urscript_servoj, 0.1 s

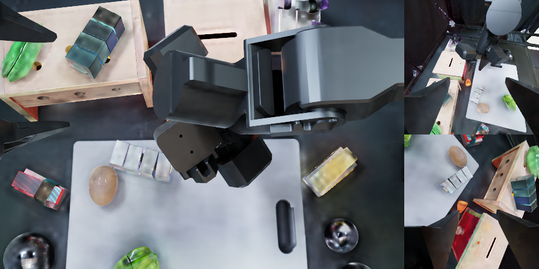R joints 8 87 72 -46 13 -44, 55 -11 163, 24 46 -85, 72 50 48, 58. L joints 0 56 74 -56 0 -1, 42 108 317, 12 -78 -61, -99 -16 1, 86. Camera -119 -21 700, 26 -2 -97, -5 -100 1
servoj([0.1403, 1.5226, 1.2605, -0.8051, 0.2276, -0.7666]) # right
rq_move(84) # right
servoj([-0.0064, 0.9850, 1.3001, -0.9744, -0.0035, -0.0143]) # left
rq_move(1) # left

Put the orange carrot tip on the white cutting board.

servoj([0.1785, 1.6782, 1.3155, -0.8597, 0.3050, -0.9790]) # right
rq_move(81) # right
servoj([-0.0086, 0.9660, 1.2959, -0.9898, -0.0049, -0.0160]) # left
